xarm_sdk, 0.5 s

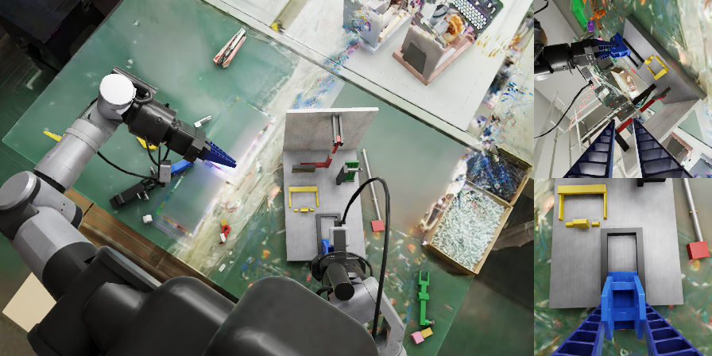R 302 -52 61, 41 27 -87, 56 -83 0, 41. L 330 253 215, 11 -90 -43, 44 43 -79, 24. Camera 118 25 1130, 24 15 -96, 53 -85 0
right.set_servo_cartesian([302.2, -51.6, 61.0, 179.9, -29.6, 34.0])
right.set_gripper_position(334)
left.set_servo_cartesian([330.0, 253.0, 215.4, -118.2, 25.9, 173.5])
left.set_gripper_position(201)

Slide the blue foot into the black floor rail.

right.set_servo_cartesian([335.1, -29.4, 61.0, 179.9, -29.7, 33.9])
right.set_gripper_position(0)
left.set_servo_cartesian([330.0, 253.0, 215.3, -118.1, 25.9, 173.6])
left.set_gripper_position(211)
